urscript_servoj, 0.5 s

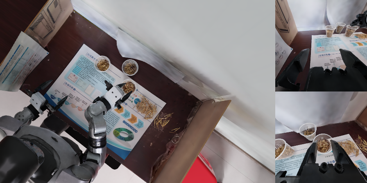R joints -23 1 23 -17 42 47 -69, 332 -71 81, 83 -19 -52, -22 -98 1, 34. L joints 52 14 -8 -41 -4 -3 -5, 165 142 76, 94 -14 -30, -15 -99 -1, 81. Camera 288 -172 1187, 5 5 -100, 61 -80 -1
servoj([-0.4077, 0.0164, 0.3982, -0.2944, 0.7297, 0.8213, -1.1960]) # right
rq_move(147) # right
servoj([0.9017, 0.2384, -0.1447, -0.7193, -0.0699, -0.0537, -0.0842]) # left
rq_move(0) # left

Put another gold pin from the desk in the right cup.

servoj([-0.3678, -0.0162, 0.3053, -0.4480, 0.7548, 0.8783, -1.2784]) # right
rq_move(252) # right
